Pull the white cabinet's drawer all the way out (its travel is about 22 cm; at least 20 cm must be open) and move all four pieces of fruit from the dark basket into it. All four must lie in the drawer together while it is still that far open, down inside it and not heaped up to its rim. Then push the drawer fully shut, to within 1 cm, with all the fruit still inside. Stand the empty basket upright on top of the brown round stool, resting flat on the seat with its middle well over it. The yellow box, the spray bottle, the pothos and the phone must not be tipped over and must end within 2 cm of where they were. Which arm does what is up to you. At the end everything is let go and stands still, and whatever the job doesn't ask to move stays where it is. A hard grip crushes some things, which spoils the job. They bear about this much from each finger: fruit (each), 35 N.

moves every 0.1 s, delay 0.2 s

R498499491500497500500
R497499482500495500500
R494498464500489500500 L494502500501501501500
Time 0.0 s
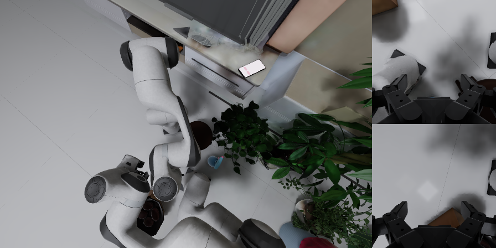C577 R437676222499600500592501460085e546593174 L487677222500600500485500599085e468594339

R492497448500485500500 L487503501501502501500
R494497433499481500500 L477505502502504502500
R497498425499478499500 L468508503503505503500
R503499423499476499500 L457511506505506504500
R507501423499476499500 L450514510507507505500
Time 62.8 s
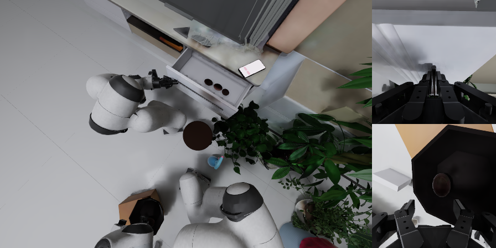C577 R446689142511593465523532592063e548593198 L487682369600503507502400503007e443593285

L502501495
L502501495
L502501495
L502501495
L502501495
L502501495
R500509500500500500487 L502501495
R500520499500501500487 L502501495
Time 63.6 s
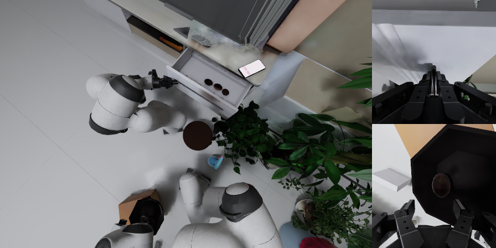C577 R446689142511593465523531592063e548593198 L487682369600503507502400503007e443593285

R499534498501501499490 L502501495
R499544498 L502501495
R498542499 L502501495
R498537499 L502501495
R497530499 L502501495
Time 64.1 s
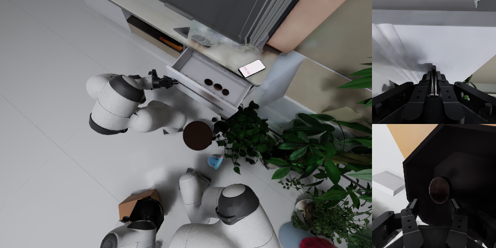C577 R446698142510593466525531592050e544592197 L487682369600503507502400503007e443593285

R497525499 L502501495
R497522500 L502501495
R498520500 L502501495
R498514500 L502501495
R499510500 L502501495
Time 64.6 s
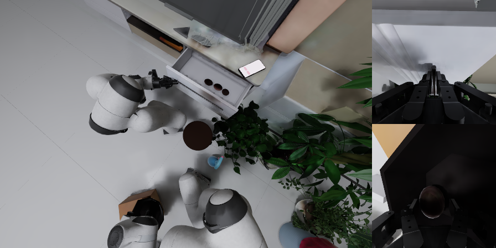C577 R445708142511593466525530592050e536588195 L487682369600503507502400503007e443593285

R501508502 L502501495
R501507502 L502501495
R501507503 L502501495
R501507503 L502501495
R502506503 L502501495
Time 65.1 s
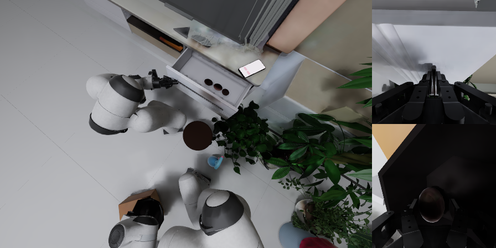C577 R445710141510593465525531592050e533588194 L487682369600503507502400503007e443593285

R502506503 L502501495
R500503502 L502501495
R497498501 L502501495
R500500500 L502501495
L502501495
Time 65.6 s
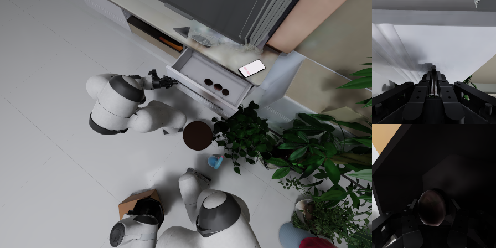C577 R446712142512593466525530592050e531587194 L487682369600503507502400503007e443593285

L502501495
L502501495
L502501495
R500498500500500500492 L502501495
R500497500500500500492 L502501495
R500497500500500500494 L502501495
R500497500 L502501495
R500489501 L502501495
